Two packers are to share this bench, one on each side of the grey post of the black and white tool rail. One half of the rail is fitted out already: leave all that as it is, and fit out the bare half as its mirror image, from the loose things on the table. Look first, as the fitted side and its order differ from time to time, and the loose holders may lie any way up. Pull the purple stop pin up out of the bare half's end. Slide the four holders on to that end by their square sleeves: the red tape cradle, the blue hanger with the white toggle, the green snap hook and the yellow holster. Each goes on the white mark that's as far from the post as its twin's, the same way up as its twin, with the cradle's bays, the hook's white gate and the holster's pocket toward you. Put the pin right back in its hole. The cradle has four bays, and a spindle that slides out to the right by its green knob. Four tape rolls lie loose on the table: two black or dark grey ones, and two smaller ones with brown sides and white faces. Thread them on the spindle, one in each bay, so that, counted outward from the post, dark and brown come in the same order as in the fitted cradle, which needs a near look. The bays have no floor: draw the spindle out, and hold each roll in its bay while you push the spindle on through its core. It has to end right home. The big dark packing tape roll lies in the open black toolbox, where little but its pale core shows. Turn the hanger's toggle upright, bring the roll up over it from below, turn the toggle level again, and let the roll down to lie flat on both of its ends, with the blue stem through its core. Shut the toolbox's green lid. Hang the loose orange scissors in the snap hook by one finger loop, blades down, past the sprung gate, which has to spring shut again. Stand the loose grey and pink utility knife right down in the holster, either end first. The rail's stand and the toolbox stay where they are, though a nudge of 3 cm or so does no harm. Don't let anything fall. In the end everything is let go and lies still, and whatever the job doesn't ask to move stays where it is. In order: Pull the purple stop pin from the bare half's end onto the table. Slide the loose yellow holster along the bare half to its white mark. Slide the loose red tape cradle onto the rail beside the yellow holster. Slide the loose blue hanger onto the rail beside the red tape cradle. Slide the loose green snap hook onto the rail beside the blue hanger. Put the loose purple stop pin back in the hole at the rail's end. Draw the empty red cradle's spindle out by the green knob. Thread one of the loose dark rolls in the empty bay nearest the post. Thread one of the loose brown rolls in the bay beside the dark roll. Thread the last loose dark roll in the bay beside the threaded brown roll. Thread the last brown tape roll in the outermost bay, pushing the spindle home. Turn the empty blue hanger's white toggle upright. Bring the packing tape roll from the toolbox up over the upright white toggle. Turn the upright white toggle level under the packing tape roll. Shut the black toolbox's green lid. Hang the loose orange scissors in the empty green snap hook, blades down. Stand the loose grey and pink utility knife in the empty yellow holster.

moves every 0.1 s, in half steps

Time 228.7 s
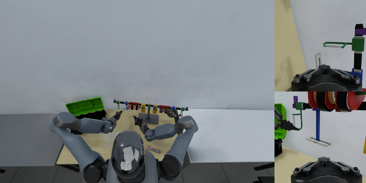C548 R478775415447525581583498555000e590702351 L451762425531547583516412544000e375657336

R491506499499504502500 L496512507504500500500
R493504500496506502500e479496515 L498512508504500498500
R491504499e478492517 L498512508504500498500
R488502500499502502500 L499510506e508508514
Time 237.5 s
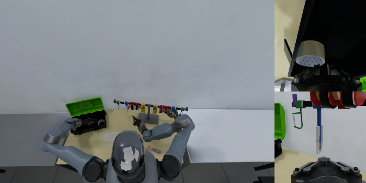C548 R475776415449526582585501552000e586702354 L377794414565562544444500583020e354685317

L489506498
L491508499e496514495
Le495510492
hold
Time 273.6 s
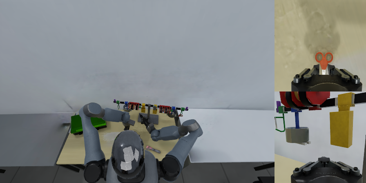C548 R494777422449514585586501552000e597705345 L463805384500600501466501406021e410661359

L502442501
L501466498
L500488500
L498500496
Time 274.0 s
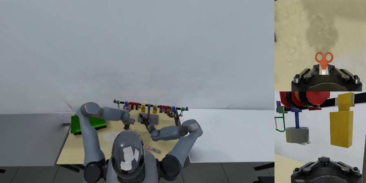C548 R494777422449514585586501552000e597705345 L464800385500600501466501406021e408657356

hold
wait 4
L490488513509492489490
L480476525517484480490
L476470525518480478490
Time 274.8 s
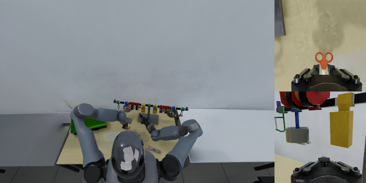C548 R494777422449514585586501552000e597705345 L461797389509599510474512404021e399656352

L481472521518482478490e433484456
L479472523518482478490e439486454
L477472523518482478490
L478472524519482476490
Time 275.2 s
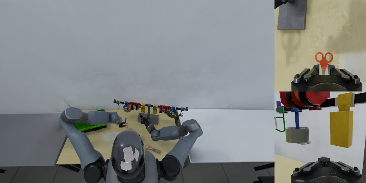C548 R494777422449514585586501552000e597705345 L456791395523594526492529405021e384655342

L479472523519482476490
L479472523518482478490
L478472524518482478490e444518450
L480472525519482476490
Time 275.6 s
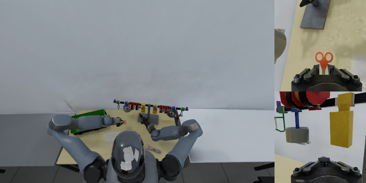C548 R494777422449514585586501552000e597705345 L451784402533584543511542410021e370660331

L477472526519482476490
L478472524519482476490
L479470527519480476490
L480472525518480478490
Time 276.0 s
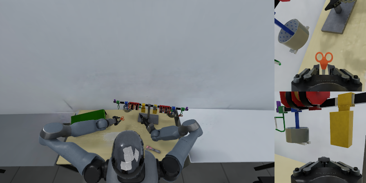C548 R494777422449514585586501552000e597705345 L446778408539570560532551420021e360667320

L478474524518482478490
L478476524519482476490
L476476525518480478490
L477476523518482478490
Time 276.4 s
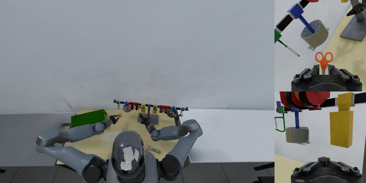C548 R494777422449514585586501552000e597705345 L441771414539554574551555433021e354675313

L479472527519482476490
L475476527518480478490
L474474529518480478490
L485488517510490487490
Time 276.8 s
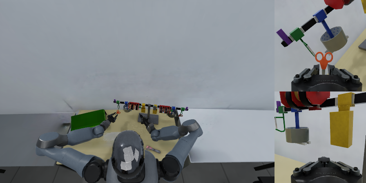C548 R494777422449514585586501552000e597705345 L437766420536538585567553448021e352680311

L495502504
hold
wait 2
L502500508
L502502515
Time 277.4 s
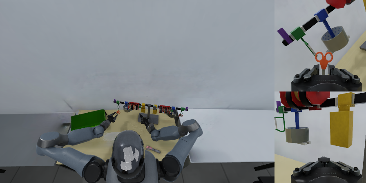C548 R494777422449514585586501552000e597705345 L437766421536537586567553448021e352681312

L500504519
L499504518
L500504516
L501504517
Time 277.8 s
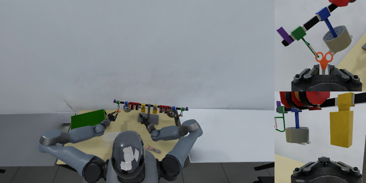C548 R494777422449514585586501552000e597705345 L437767425536537586567553449021e354680316

L501506517
L501506517
L501508514
L501506514
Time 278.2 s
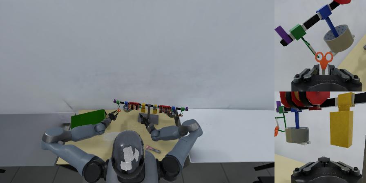C548 R494777422449514585586501552000e597705345 L438768427536537586567553448021e356680319

L501508514
L500508516
L500508516
L500508516
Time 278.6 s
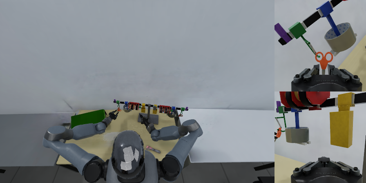C548 R494777422449514585586501552000e597705345 L438770430536537586567553449021e357680322

L502508513
L500506512
L501504510
L501506510
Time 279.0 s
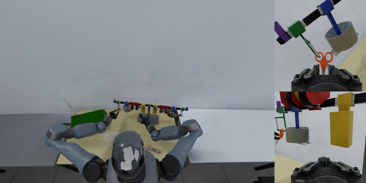C548 R494777422449514585586501552000e597705345 L439771432536537586567553449021e358681324

L500506512
L498504511
L500504504
hold
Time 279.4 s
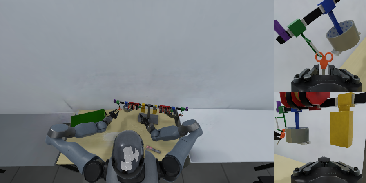C548 R494777422449514585586501552000e597705345 L439771434536537586568553449021e359681326

hold
hold
L500502500499502497522
L500502500499502497522
L498502499500500500518
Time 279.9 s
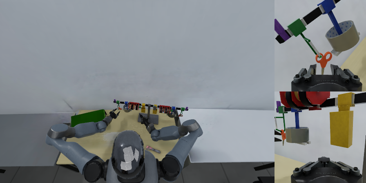C548 R494777422449514585586501552000e597705345 L439771434537537585568552448039e359681326

L500500500500500500505
hold
hold
hold
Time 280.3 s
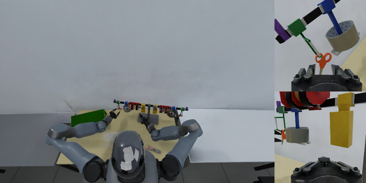C548 R494777422449514585586501552000e597705345 L439771434537537585568552448041e359681326

L491492483
L485486470
L486486468
L495490481
